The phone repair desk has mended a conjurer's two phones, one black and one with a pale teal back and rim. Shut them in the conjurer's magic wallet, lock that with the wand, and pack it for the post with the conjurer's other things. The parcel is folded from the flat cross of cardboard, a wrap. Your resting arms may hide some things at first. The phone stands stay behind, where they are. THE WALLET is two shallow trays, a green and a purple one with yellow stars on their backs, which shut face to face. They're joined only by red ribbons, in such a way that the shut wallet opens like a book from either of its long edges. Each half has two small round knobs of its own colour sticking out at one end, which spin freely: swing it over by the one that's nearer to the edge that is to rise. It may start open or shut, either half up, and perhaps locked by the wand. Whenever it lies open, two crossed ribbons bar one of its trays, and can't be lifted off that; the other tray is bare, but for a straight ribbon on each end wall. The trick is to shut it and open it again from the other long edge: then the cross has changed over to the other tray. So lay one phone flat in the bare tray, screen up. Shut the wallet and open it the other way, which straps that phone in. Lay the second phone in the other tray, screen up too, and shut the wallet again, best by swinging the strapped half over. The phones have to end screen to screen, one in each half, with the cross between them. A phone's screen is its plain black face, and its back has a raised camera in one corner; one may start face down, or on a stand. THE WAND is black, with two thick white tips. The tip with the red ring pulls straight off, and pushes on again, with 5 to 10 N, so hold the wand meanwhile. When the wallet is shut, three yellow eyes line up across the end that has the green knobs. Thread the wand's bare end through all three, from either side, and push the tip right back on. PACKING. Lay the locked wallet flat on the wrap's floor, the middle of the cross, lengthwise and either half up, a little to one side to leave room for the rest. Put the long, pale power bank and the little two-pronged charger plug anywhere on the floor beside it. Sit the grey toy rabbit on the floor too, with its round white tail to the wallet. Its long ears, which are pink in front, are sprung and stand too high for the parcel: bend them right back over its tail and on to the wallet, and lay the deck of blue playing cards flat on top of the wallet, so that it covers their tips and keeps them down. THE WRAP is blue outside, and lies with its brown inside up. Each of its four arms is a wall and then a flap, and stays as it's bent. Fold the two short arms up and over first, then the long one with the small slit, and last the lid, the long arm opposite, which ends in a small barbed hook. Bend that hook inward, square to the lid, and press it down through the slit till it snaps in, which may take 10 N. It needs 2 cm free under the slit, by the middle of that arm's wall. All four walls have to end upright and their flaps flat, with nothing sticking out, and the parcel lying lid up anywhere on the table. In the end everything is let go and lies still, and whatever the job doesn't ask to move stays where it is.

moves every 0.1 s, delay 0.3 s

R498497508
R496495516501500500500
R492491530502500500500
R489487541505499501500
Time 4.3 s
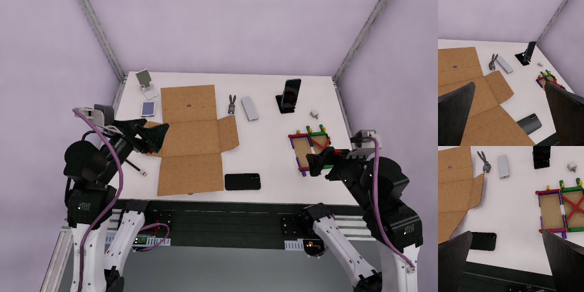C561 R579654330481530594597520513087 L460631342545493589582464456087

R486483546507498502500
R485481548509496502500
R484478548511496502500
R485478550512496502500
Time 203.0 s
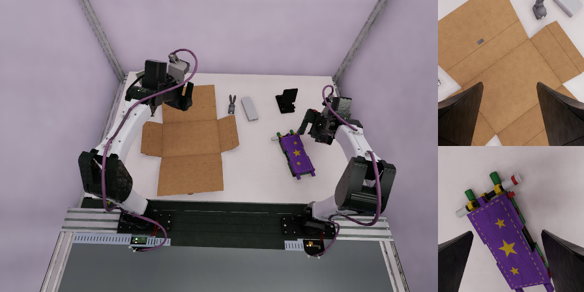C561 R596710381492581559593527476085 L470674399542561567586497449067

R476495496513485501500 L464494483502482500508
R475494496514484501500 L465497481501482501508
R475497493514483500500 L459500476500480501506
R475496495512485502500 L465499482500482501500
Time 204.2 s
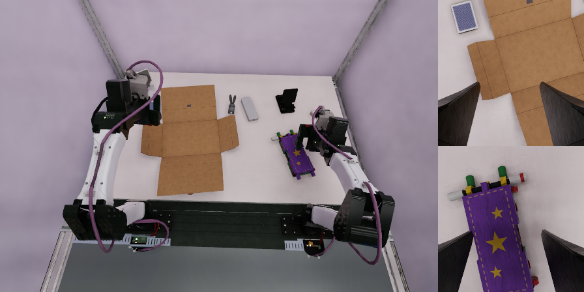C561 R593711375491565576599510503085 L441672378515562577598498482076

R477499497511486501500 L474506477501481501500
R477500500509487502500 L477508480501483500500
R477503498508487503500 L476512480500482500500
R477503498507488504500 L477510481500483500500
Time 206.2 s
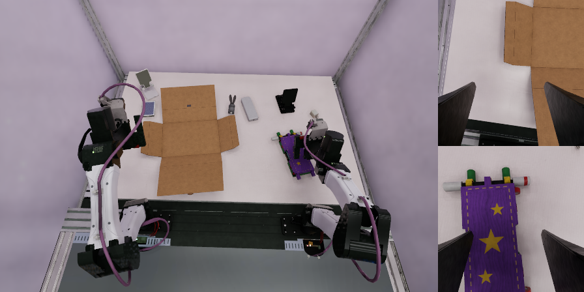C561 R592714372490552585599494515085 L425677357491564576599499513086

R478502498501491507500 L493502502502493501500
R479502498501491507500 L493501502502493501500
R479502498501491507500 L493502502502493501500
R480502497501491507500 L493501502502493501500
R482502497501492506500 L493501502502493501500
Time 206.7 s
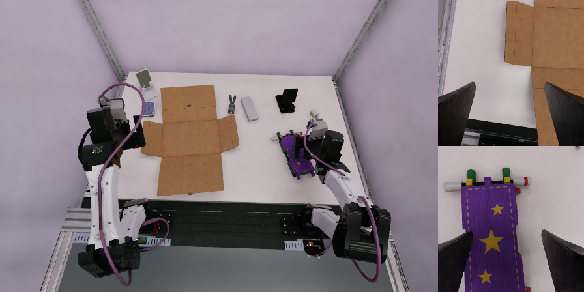C561 R592714372490552585599494515085 L425677357490564576599499513086

R482503497501492506500 L493502502502493501500
R483502498501493506500 L493501502502493501500
R483501498501493506500 L493502502502493501500
R483501498501493506500 L493502502502493501500
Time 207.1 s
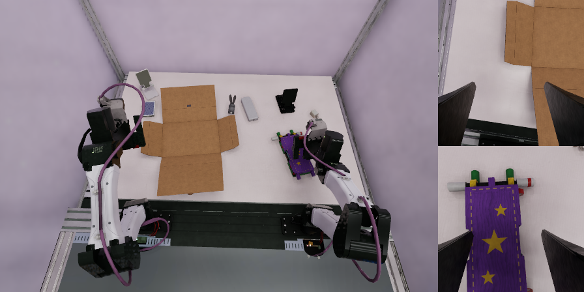C561 R591714372488552585598495517085 L425677357490564576599499513086

R483501498500493506500 L493501502502493501500
R483501498500493506500 L493501502502493501500
R483502497500493506500 L493502502502493501500
R484501498500493506500 L493501502502493501500
R483502497500493506500 L493502502502493501500
R483502498500493506500 L493502502502493501500
R484502497500493506500 L493501502502493501500
R484502497500493506500 L493501502502493501500
R484502498500493506500 L493502502502493501500
R484502498500493506500 L493502502502493501500
R484502498500493506500 L493501502502493501500
R484502497500493506500 L493501502502493501500
R484501498500493506500 L493501502502493501500
R485502498500494505500 L493502502502493501500
R486502498500495505500 L493501502502493501500
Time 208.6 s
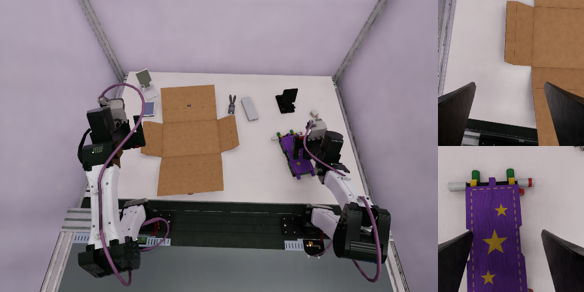C561 R591714372487551585598495517085 L425677357490564576599499513086

R487502498500495505500 L493501503502494501500
R488502498500495505500 L494499503503494501500
R488502498500495505500 L495499503503495501500
R488502497500495505500 L495499503503495501500
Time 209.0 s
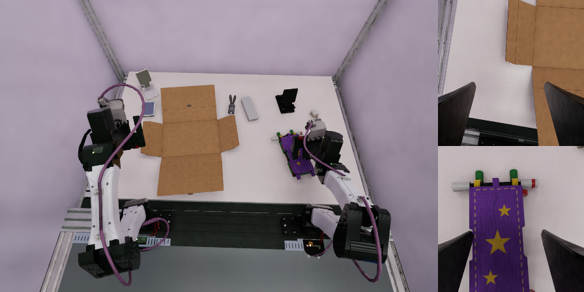C561 R590714372486551585598496519085 L424678357489565575599499515086

R489502497500495505500 L495499504503495501500
R489502498500496505500 L495499504502495501500
R489502498500496505500 L495499504502495501500
R489502498500496504500 L495499504502496501500
R489502497500496504500 L495498504503496501500
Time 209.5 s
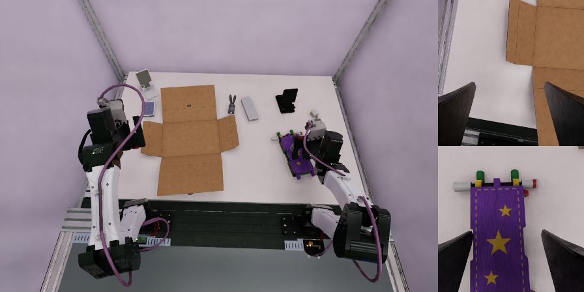C561 R589714372485551585598496519085 L424678357489565575599499516086

R489502497500496504500 L495498504503496501500
R490502497500496504500 L495498504503496501500
R490502498500496504500 L495499504502496501500
R490502498500496504500 L495499504503496501500
R490502498500496504500 L496499504503496501500
R490501498500496504500 L496498504503496501500
R489502498500496504500 L495499504502496501500
R490501498500496504500 L495499504502496501500
R491501498500496504500 L495499504503496501500
R491501498500497504500 L496498504503496501500
R492501498500497504500 L495498504503496501500
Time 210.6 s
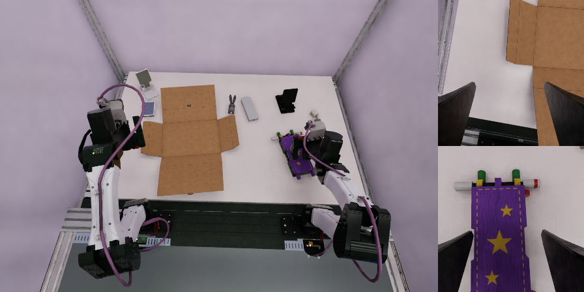C561 R589714372485551585598497520085 L424678356488565575599499516086

R492501498500497504500 L495499504502496501500
R492501499500497504500 L495499504503496501500
R492501499500497504500 L495498504503496501500
R492501499500497504500 L496498504503496501500
R492503498500498503500 L495499505502496501500
R492505499500498503500 L495499504502496501500
R493508499500498503500 L495498504503496501500
R494509500500498503500 L496497504503496501500
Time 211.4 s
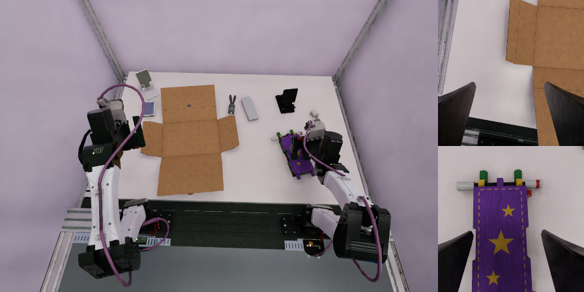C561 R588714372483551585598497521085 L424678356488565575599499516086

R494509500500498503500 L496498504503496501500
R494506500 L495498505503496501500
R494504501 L495498504503496501500
R494503501 L496498504503496501500
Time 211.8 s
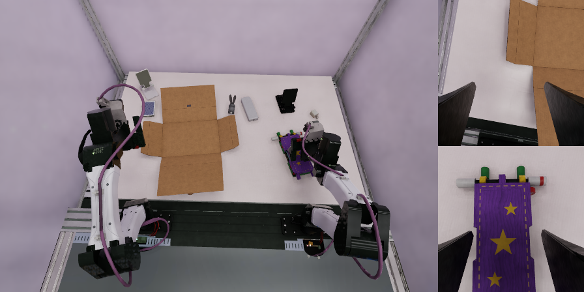C561 R588717372483551584598498521085 L424678356488565575599499516086

R494503500 L495498504503496501500
R494502500 L495498504503496501500
R495500500 L495499504502496501500
R495499500 L495498504502496501500
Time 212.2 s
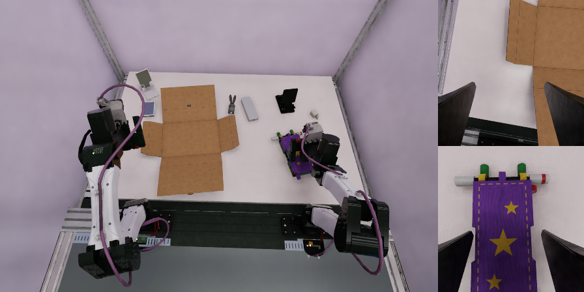C561 R588719372482551584598498522085 L424678356488565575599499516086

R495500499 L495498504503496501500
R495500499 L495498504503496501500
R495500499 L496498504503496501500
R495500499 L495498505503496501500
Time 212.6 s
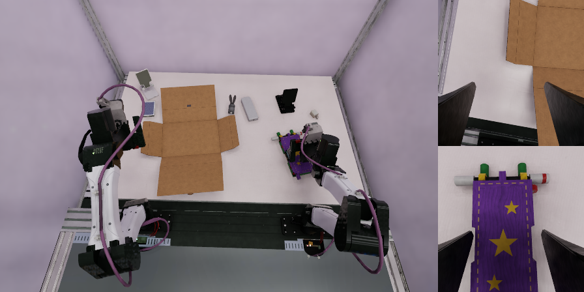C561 R587719372482551584598499522085 L424678356488565575599499516086

R495500499 L495498504503496501500
R495500499 L495498504503496501500
R496500500 L495498504503496501500
R497499500 L495499505502496501500
L495499505502496501500
L496498504502496501500
L496497504503496501500
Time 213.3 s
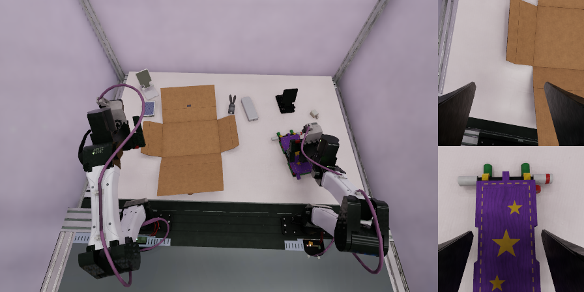C561 R586719372480551584597500523085 L424678356488565575599499516086

L496497504503497501500
L496498504503497501500
L497498504503497501500
L497498505503497501500
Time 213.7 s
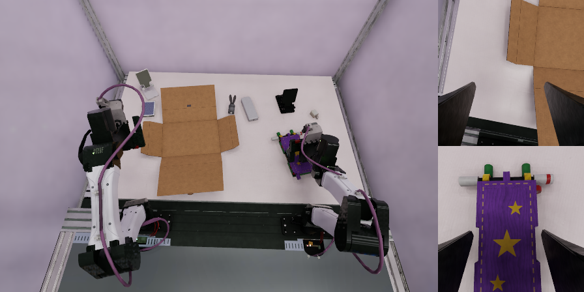C561 R586719372480550584597500523085 L424678356488565575599499517086

L497498505503497501500
L496498505503497501500
L496498505503497501500
L496497505503497501500
L497497505503497501500
L497497505503497501500
R500502500 L497497505503497501500
R500504500 L496497505503497501500
R501508500 L496497505503497501500
R500512500 L497498504502498501500
R501512500 L497498504
R501511501 L498499503
R501508502 L498498503
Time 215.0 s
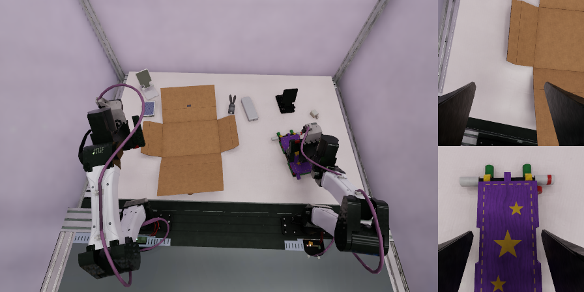C561 R586720372480550584597500523085 L424678357487564575598499518086

R501509502 L498497503
R501507501 L498498503
R501506501 L498498503
R501505502 L498498503
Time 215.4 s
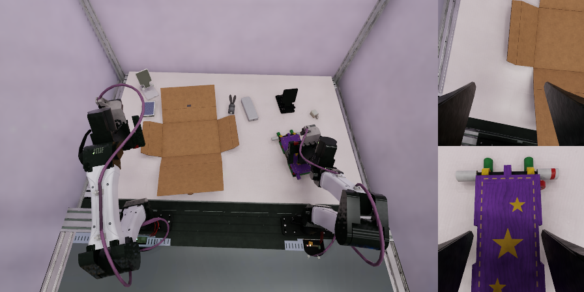C561 R586723371480551584597501523085 L423678357487564575598499518086

R501505501 L498498503
R501505500 L498498503
R501502500 L498498503
L498498503
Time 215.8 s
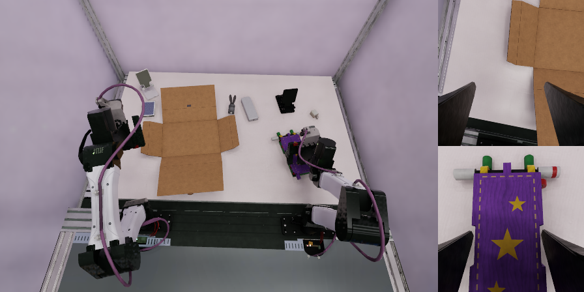C561 R586725372480550584597501523085 L423678357487564575598499518086

L498498503
R501502500 L498498503
R501502500 L499499502
R501502500
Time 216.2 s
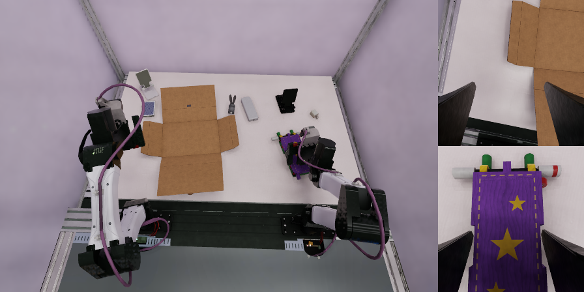C561 R586725372480550584597501523085 L423678357487564576598499518086

R501503499
R501503499
R501503499
hold
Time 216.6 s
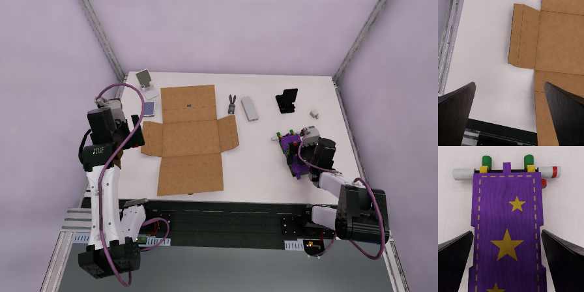C561 R586725372480550584597500523085 L423677357486563576598499519086

hold
hold
hold
hold
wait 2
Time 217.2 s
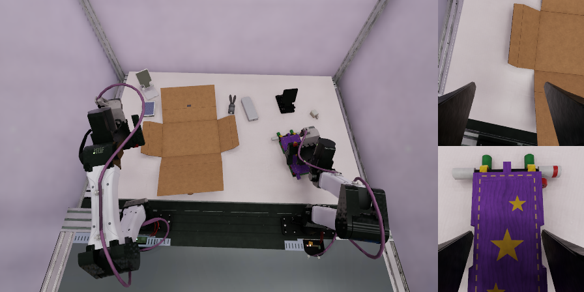C561 R586725372480550584597501523085 L423677357486563576598499519086

hold
hold
R500500500500500499460
R500500500500500499460
R500500500500500500460
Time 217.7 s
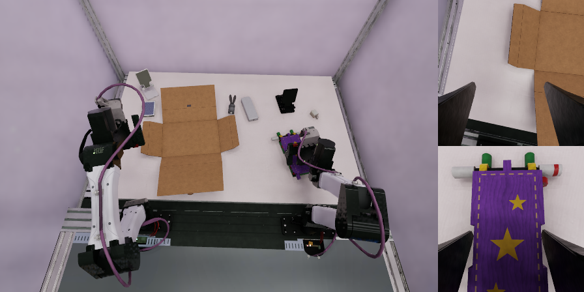C561 R586726372480550584597501523085 L423677357486563576598499519086

R500500500500501500460
R500500500500501500460
R500495500
R500490500
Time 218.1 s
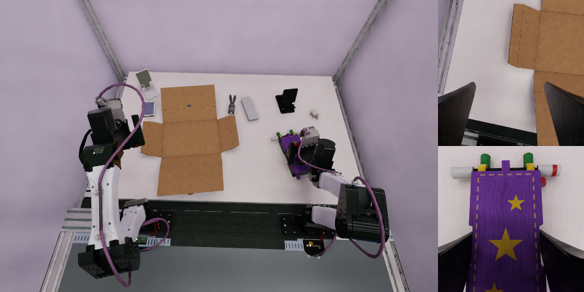C561 R586726372480550584597500523075 L423677357486563576598499519086

R500479500
R500468500
R501464502
R501461507
R502464512505501499490
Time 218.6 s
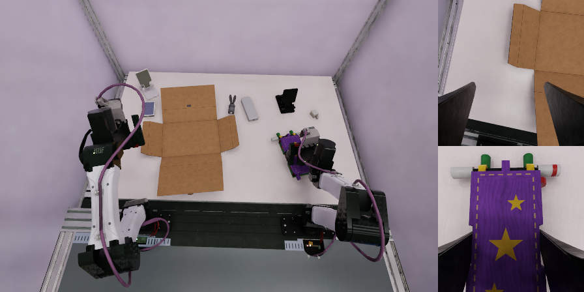C561 R586725371480551584597501523075 L423677357486563576598499519086

R502466515508501499490
R502467517510501498490
R502468518510501498490
R502468518510501498490
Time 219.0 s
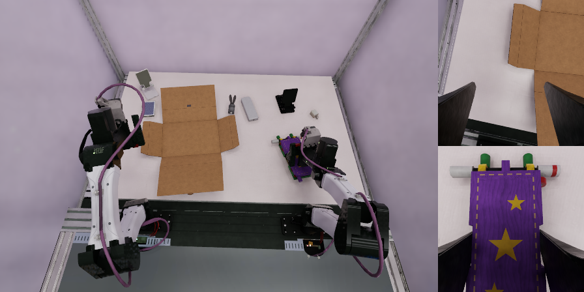C561 R585723367479557579597504523075 L423677357486563576598499519086

R503468518510501499490
R503468518510501499490
R503468518510500499490
R503468518510501499490
R502468518511500499490
R501468518511500499490
R502468518511500499490
R502468518511500499490
R503468518511500499490
R502468518511500499490
R502468518511500499490
R501468518511500498490
R502468518511500498490
R502468518511500499490
R503468518511501499490
R502468518511500499490
R502468518511500499490
R502468518511500499490
R502468518511500499490
R502468518511500499490
R502462518511500499490
R501458518511500499490
R496447523510497498490
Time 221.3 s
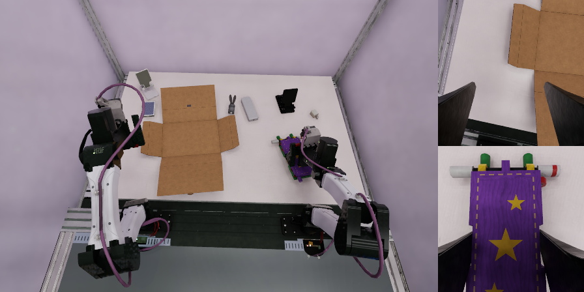C561 R585723367479558579597504523075 L423677357486563576598499519086

R491444524508495498490
R479442531505488498490
R468443537504483498490
R457449542503478498490
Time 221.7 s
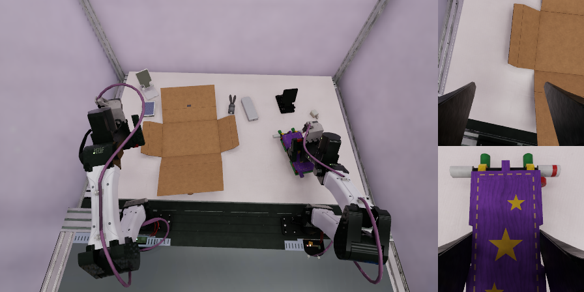C561 R585714370479554582597502523075 L423677357486563576598499519086

R450454542502475498490
R451462536502476498490
R455466531503478498490
R459470526504481499490
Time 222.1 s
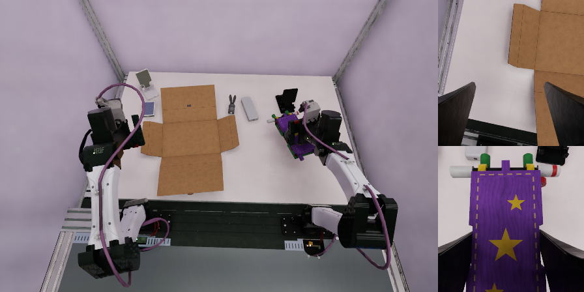C561 R577699382468553579593500537075 L423677357486563576598499519086

R469477518504485499490
R467479518504485499490
R464478518504484500490
R457476523504482500490
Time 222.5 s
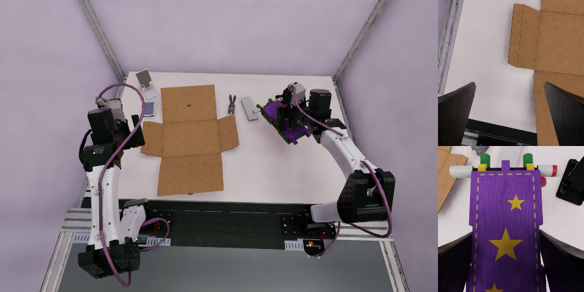C561 R566691391456554572585500553075 L423677357486563576598499519086

R463477519505484501490
R461478516506484501490
R460481514505484501490
R454481517505482500490
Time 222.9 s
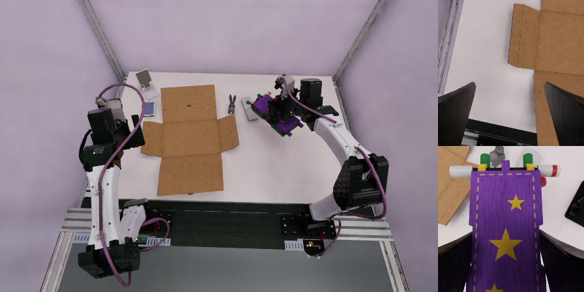C561 R555688398446555564577500564075 L423677357486563576598499519086

R460482514505484501490
R459484511505484501490
R458486508505484502490
R452486511505482502490
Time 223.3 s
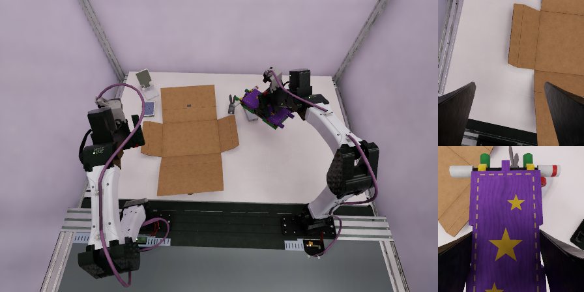C561 R546686402440555558569499572075 L423677357486563576598499519086

R458487508505484502490
R457489505505483502490
R456490502504483503490
R451490504505482503490
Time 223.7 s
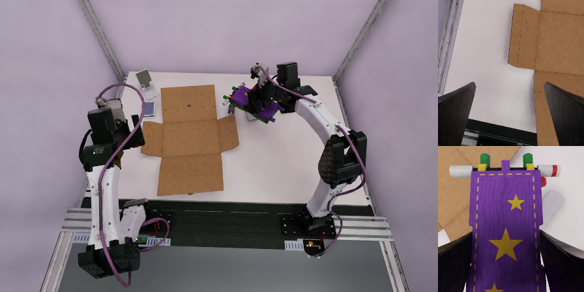C561 R533685407432554550558499581075 L423677357486563576598499519086

R458489502505484503490
R457492498504484503490
R456494495503483503490
R451494497504482504490
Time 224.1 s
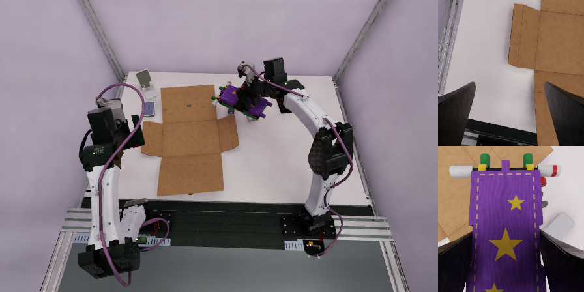C561 R522686410426554541548498588075 L423677357486563576598499519086

R459494496504484504490
R458497491503484504490
R458498488503483504490
R452498489504482504490
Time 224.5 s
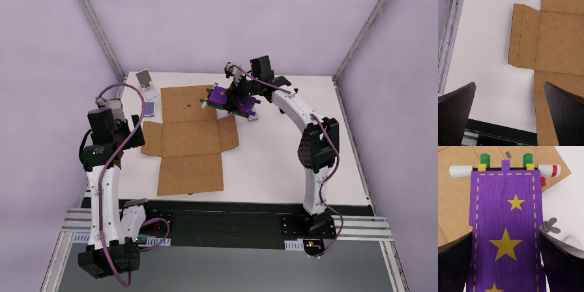C561 R510688411422553532537498593075 L423677357486563576598499519086

R460495490504484505490
R459498485503484505490
R460500482502483505490
R455501483503483505490
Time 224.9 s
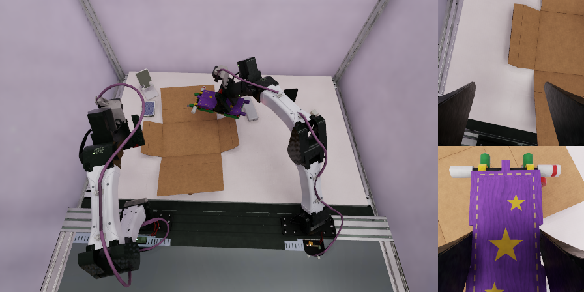C561 R501692410419553525528498596075 L423677357486563576598499519086

R463497486503485505490
R462500480502484505490
R463501476501483505490
R462501478502483505490
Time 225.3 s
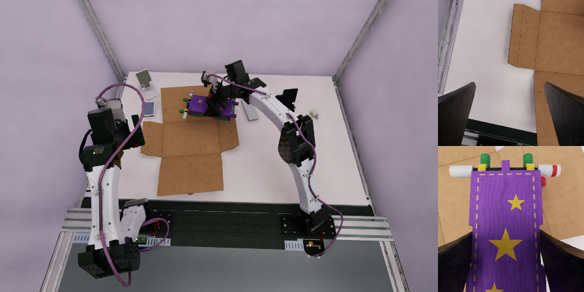C561 R489697408416552514515498599075 L423677357486563576598499519086

R466499479502485505490
R470500478501486505490
R476499479500488505490
R480496482501489506490
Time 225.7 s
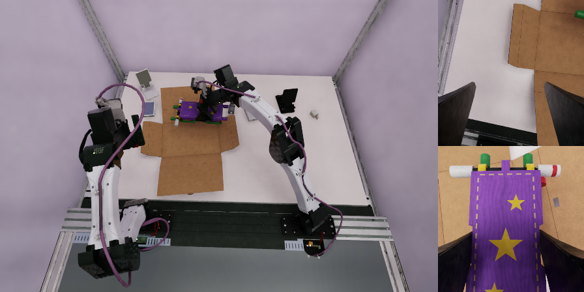C561 R479701404414551505505497600075 L423677357486563576598499519086

R482493485502490506490
R483491487502490506490
R483491488502490506490
R484491488502491506490
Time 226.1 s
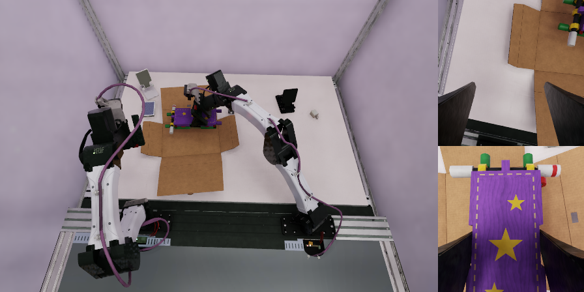C561 R473706400414552499498499600075 L423677357486563576598499519086

R487492487501492505490
R488493486500492505490
R488494486500492505490
R489494488501492505490
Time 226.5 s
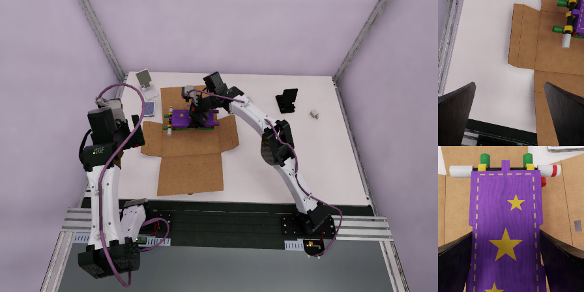C561 R470708400414551497495498600075 L423677357486563576598499519086

R490493489501493505490
R491490490501493505490
R492489491501494505490
R492489491501494505490
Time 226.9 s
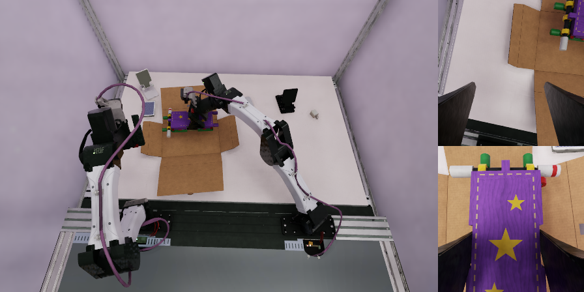C561 R470709398414551495494498600075 L423677357486563576598499519086

R492489490501494505490
R492489490501494505490
R492489491501494505490
R492491490501494505490
R492494490501494505490
R493500489500494504490
R493505488499494503490
R494509486499494502490
R493510487499495502490
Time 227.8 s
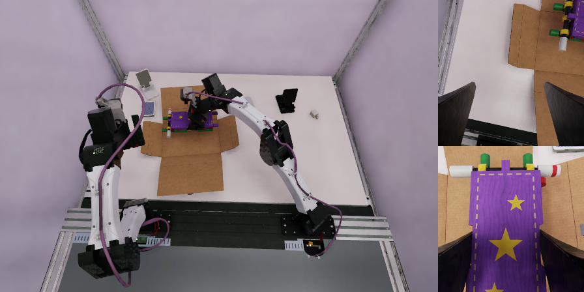C561 R469709398414551495493498600075 L423677357486563576598499519086

R493508487499495503490
R494505488499495503490
R493501491501496503490
R493499492501496504490
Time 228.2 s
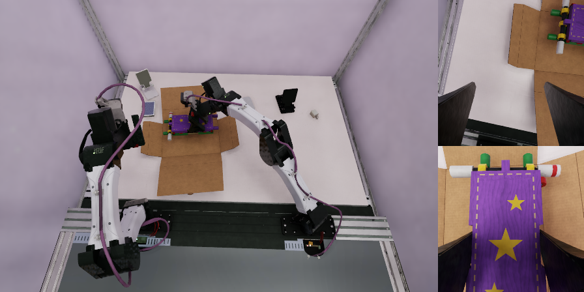C561 R470714397415552494493501600075 L423677357486563576598499519086

R493498492501496504490
R494499492501496503490
R494498492501496503490
R493498492501496504490
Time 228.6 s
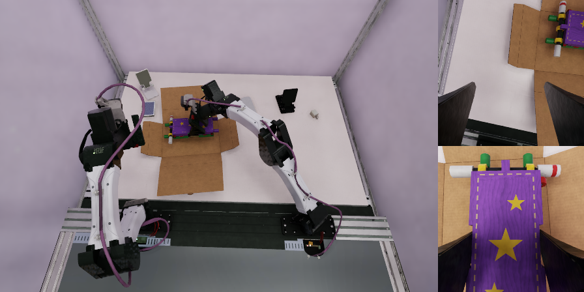C561 R470718396416553493493502600075 L423677357486563576598499519086

R494499492501496503490
R494500492500496503490
R494496492501496503490
R493495492501496503490
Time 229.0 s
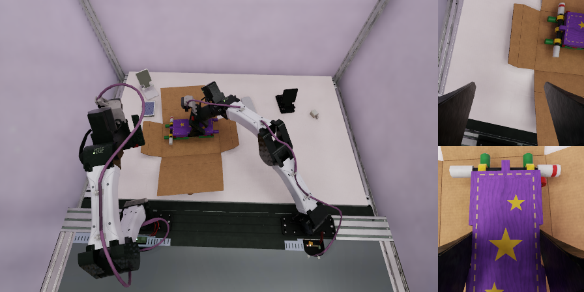C561 R470720396416553493493502600075 L423677357486563576598499519086

R494495492501496503490
R494495492500496503490
R494495492501496503490
R494495492501496503490
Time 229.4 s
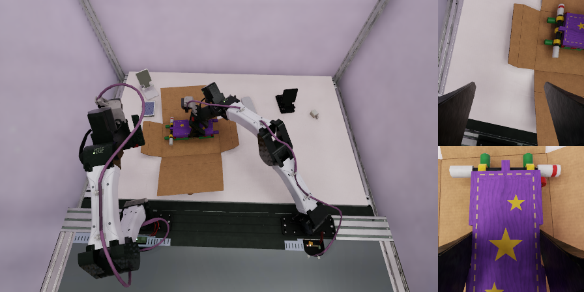C561 R470720396416553493492502600075 L423677357486563576598499519086

R494496492500496503490
R494496492500496503490
R494495492500496503490
R495495492500496503490
R494495492500496503490
R494495492500496503490
R495495492500496503490
R494495492500496503490
R494495492500496503490
R494495492500496503490
R494495492500496503490
R494495492500496503490
R495495493500496503490
R496496493500497503490
R497496495500497503490
R499497497
R499493498
R499493498
R499493498
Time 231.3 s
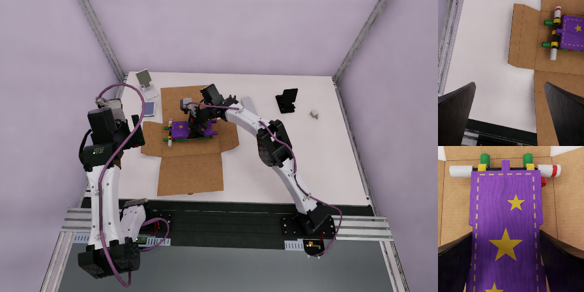C561 R469721394415552491491502600075 L423677357486563576598499519086

R499494498
R499495498
R500499498
R500502498
R500505498
R500505498
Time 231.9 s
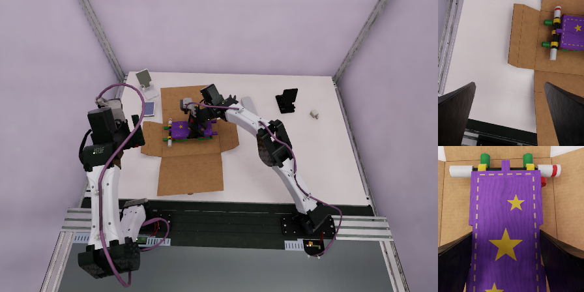C561 R468721395415552491491501600075 L423677357486563576598499519086

R500503499
R499504499
R500506499
R500505499
